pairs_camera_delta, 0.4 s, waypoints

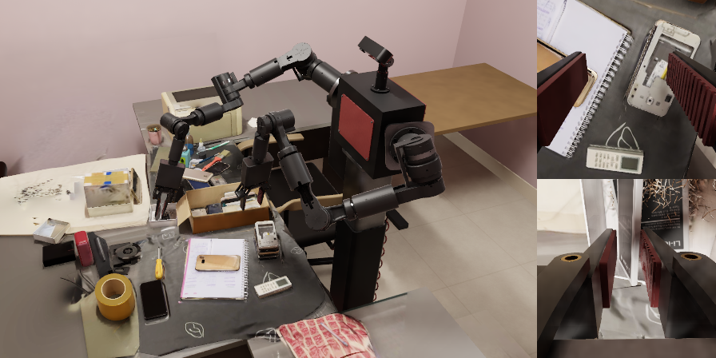R -430 131 1998, -31 88 37, 93 20 30, 18. L -61 86 1763, -13 69 71, 87 -27 42, 59. Camera 1282, 0 -83 -56

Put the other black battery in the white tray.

R: position x=+6 y=+1 z=+3 rotation rx=+0.1 ry=+0.9 rz=-1.5 grip=+2 | L: position x=+0 y=+0 z=+0 grip=+1
